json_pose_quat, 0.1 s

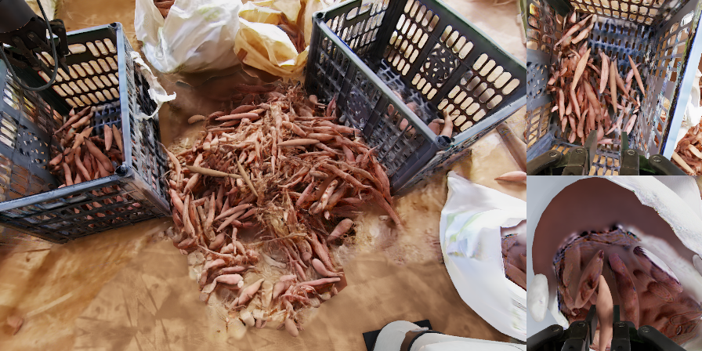R 113 -640 188, -1 0 -100, 57 -82 0, 20. L 678 341 366, 0 0 -100, 26 -97 0, 28. Camera 153 -17 801, 42 -5 -91, -18 -98 -3
{"right": {"position": [0.113, -0.640, 0.188], "rotation": [0.000, -0.954, -0.299, 0.003], "gripper": 0.020}, "left": {"position": [0.678, 0.341, 0.366], "rotation": [0.002, -0.991, -0.130, 0.001], "gripper": 0.028}}

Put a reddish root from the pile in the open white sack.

{"right": {"position": [0.113, -0.639, 0.181], "rotation": [0.002, -0.954, -0.299, 0.001], "gripper": 0.000}, "left": {"gripper": 0.027}}
